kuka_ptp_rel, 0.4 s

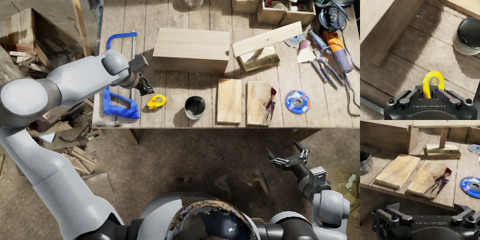R joints -120 72 71 135 19 -32 -37, 306 -337 115, 78 22 -58, 28 -96 2, 102. L joints 130 57 -58 -89 -92 23 26, 534 150 93, 15 -34 -93, -90 -44 2, 13. Camera 67 42 1169, 30 0 -95, 0 -100 0

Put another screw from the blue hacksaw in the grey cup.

L: PTP_REL {A1 6.70, A2 -1.40, A3 4.29, A4 21.47, A5 14.09, A6 -18.87, A7 22.15}
L: GRIP(14.0)
